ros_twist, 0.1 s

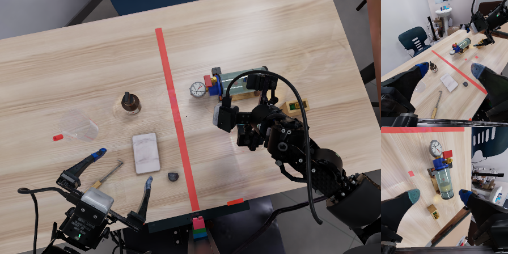R 317 -150 143, 61 7 -79, 77 -24 58, 85. L 215 119 236, 74 -63 -25, -67 -72 -16, 93. Camera 148 15 779, 21 -5 -98, -21 -98 1

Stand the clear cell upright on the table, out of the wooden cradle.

right_twist: {linear: {x: 0.123, y: -0.030, z: -0.132}, angular: {x: -1.03, y: 0.26, z: 0.08}}
right_gripper: {position: 0.085}
left_twist: {linear: {x: 0.000, y: 0.000, z: 0.000}, angular: {x: 0.00, y: 0.00, z: 0.00}}
left_gripper: {position: 0.093}
